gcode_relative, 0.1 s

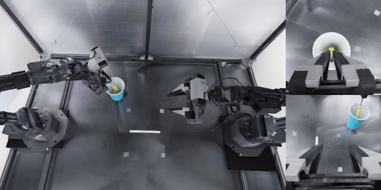R 50 -81 275, 10 81 -58, 99 -1 16, 43. L 182 165 188, 32 -52 -79, -86 -52 0, 3. Camera -185 23 839, 42 -1 -91, 3 -100 2

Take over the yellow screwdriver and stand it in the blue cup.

T1 G91 G1 X0.0 Y0.0 Z0.0 A0.0 B0.0 C0.0 S44.5
T2 G91 G1 X0.0 Y-0.1 Z-7.3 A0.0 B0.0 C0.0 S0.0
